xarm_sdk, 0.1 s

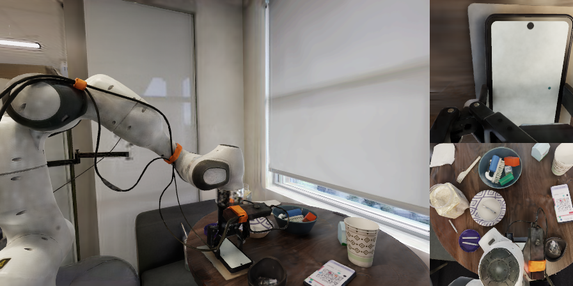R 481 1 13, -1 0 -100, -100 -2 1, 80. Camera 163 -556 411, 44 90 -7, 90 -44 -2
arm.set_servo_cartesian([481.4, 1.1, 13.4, 179.2, 0.2, -89.0])
arm.set_gripper_position(777)

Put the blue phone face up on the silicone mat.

arm.set_servo_cartesian([476.5, -0.8, 9.6, 179.8, 0.2, -88.6])
arm.set_gripper_position(389)
